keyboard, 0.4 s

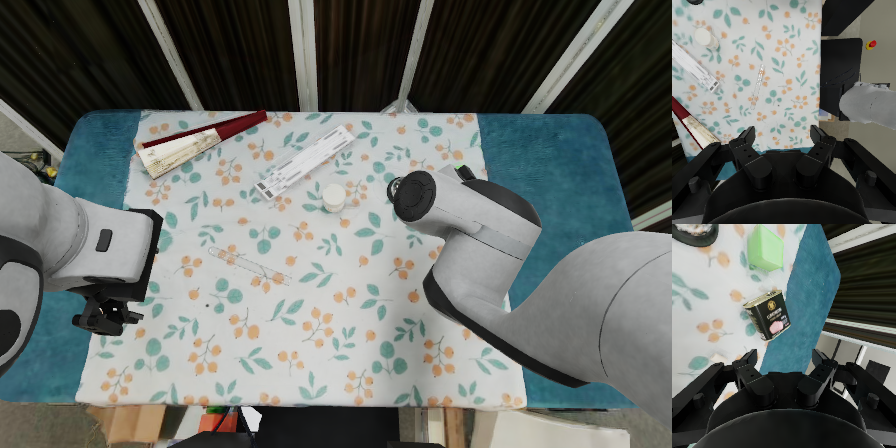R 321 677 263, 65 74 15, 68 -66 32, 85. L -257 507 117, 2 100 1, -5 1 -100, 85. Camera 820, 1 93 37, 100 -1 0

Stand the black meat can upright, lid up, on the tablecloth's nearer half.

R> d6 f19 w8 k3 q5 l1
